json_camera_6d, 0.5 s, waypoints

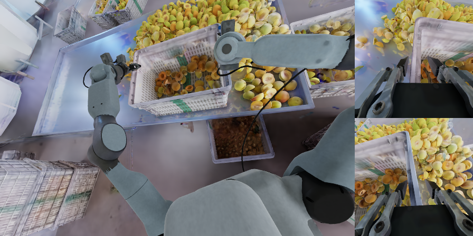R 230 -321 693, 24 -38 89, 96 0 -26, 50. L -254 -320 889, 27 -43 86, 89 -22 -39, 49. Camera 1234, -36 -29 -89
{"right": {"position": [0.230, -0.321, 0.693], "rotation": [-0.100, -0.927, -0.361, 0.965, -0.002, -0.264], "gripper": 0.050}, "left": {"position": [-0.254, -0.320, 0.889], "rotation": [-0.357, -0.877, -0.321, 0.893, -0.220, -0.392], "gripper": 0.049}}

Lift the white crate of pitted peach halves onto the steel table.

{"right": {"position": [0.206, -0.318, 0.627], "rotation": [-0.129, -0.889, -0.439, 0.967, -0.015, -0.255], "gripper": 0.050}, "left": {"position": [-0.277, -0.314, 0.824], "rotation": [-0.378, -0.838, -0.394, 0.890, -0.212, -0.403], "gripper": 0.050}}
